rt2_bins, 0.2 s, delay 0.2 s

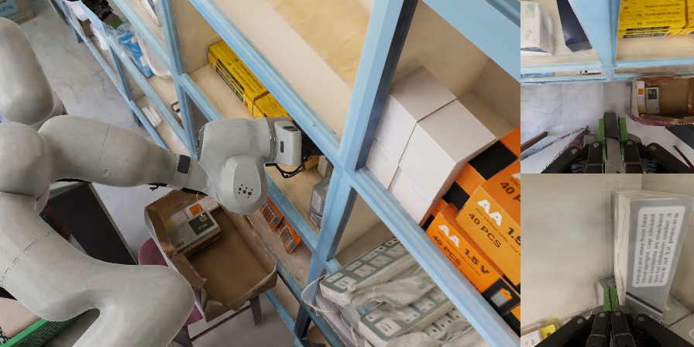R 574 -153 173, 93 -33 -15, -33 -94 -1, 0. L 225 301 262, 37 4 -93, 11 -99 0, 17. Camera 98 -555 1050, 24 43 -87, 87 -49 0

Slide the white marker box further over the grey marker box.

0 128 118 128 129 128 128 255 128 128 128 128 128 128 206
